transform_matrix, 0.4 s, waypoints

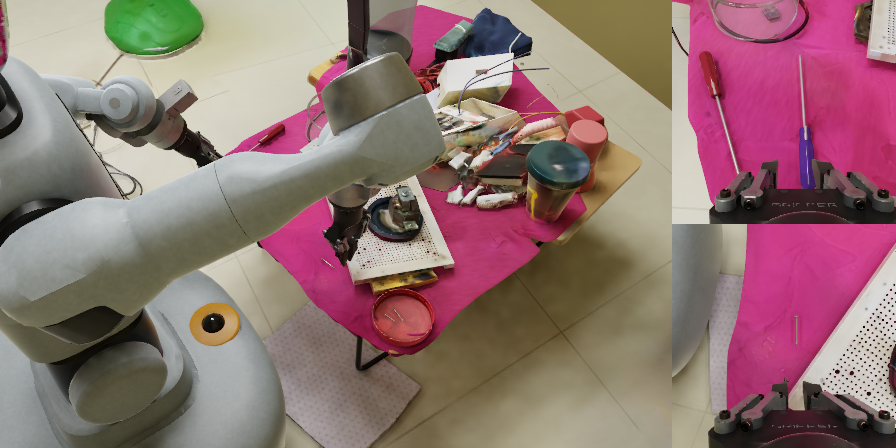R 437 -85 64, 0 1 -100, 98 22 0, 14. L 380 241 55, 54 -8 -84, -12 -99 1, 33. Camera 1 -663 1038, 37 52 -77, 82 -58 0
right matrix: -0.218 0.976 -0.003 0.437 0.976 0.218 0.005 -0.085 0.006 -0.001 -1.000 0.064; gripper: 0.014
left matrix: 0.830 -0.122 0.544 0.380 -0.096 -0.993 -0.076 0.241 0.549 0.011 -0.835 0.055; gripper: 0.033

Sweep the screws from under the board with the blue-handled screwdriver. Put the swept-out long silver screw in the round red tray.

right matrix: -0.217 0.976 0.001 0.433 0.976 0.217 -0.001 -0.046 -0.001 0.001 -1.000 0.041
left matrix: 0.859 -0.110 0.501 0.399 -0.094 -0.994 -0.056 0.223 0.504 0.001 -0.864 0.041; gripper: 0.032
